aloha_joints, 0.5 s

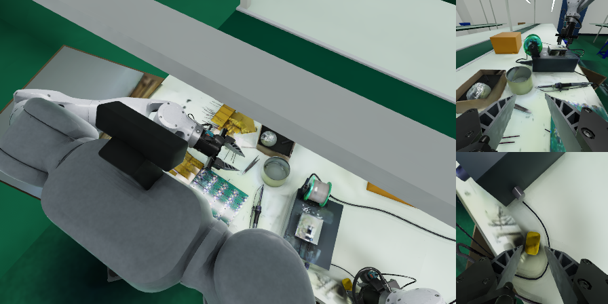R joints -25 24 -20 -104 22 7 43, 142 -488 29, 9 14 -99, 84 -54 0, 37. L joints 77 -33 -35 -120 -31 15 -23, 270 -27 95, 18 -86 -48, -98 -21 0, 49. Camera 3 -156 820, 35 22 -91, 53 -85 0
[1.344, -0.571, -0.616, -2.100, -0.540, 0.258, -0.405, 0.60, -0.434, 0.418, -0.350, -1.809, 0.384, 0.124, 0.753, 0.45]

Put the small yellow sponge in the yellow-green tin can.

[1.344, -0.571, -0.616, -2.100, -0.540, 0.258, -0.405, 0.61, -0.429, 0.377, -0.405, -1.784, 0.412, 0.135, 0.691, 0.16]
